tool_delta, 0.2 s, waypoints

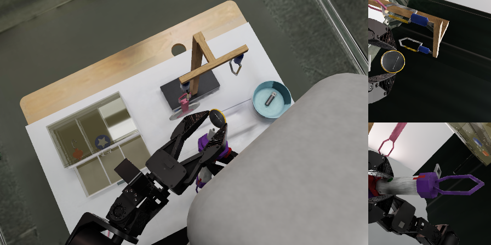R 62 769 51, -88 -39 29, 0 -59 -80, 30. L 63 660 123, 66 5 75, 71 -35 -61, 43. Camera 1023, 0 98 18, 100 0 0

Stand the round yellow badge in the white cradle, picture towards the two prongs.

R500500500500500500470 L494501498500500500489
